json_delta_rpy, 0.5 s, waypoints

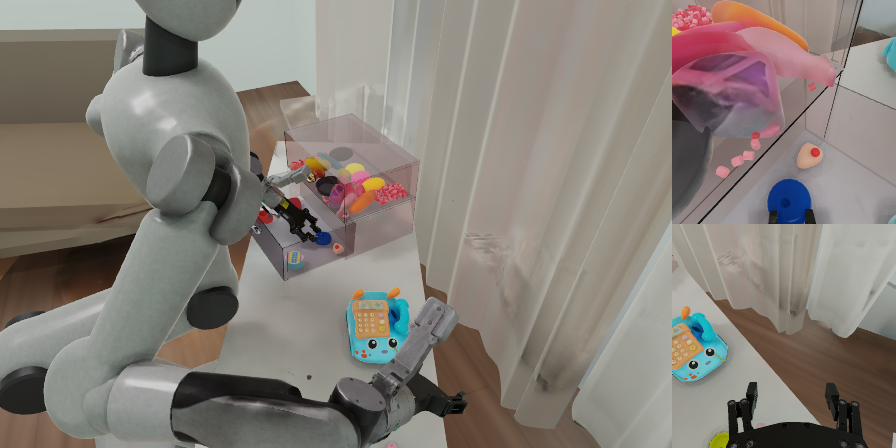R 255 -440 255, 76 30 -57, 37 -93 1, 69. L 330 226 29, 58 -46 -67, -67 -74 -7, 28. Camera -72 -763 902, 34 71 -62, 91 -42 1

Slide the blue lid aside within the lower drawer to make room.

{"left": {"position": {"x": 8.3, "y": -4.9, "z": -0.5}, "rotation": {"roll": -1.4, "pitch": -1.8, "yaw": 1.7}}}
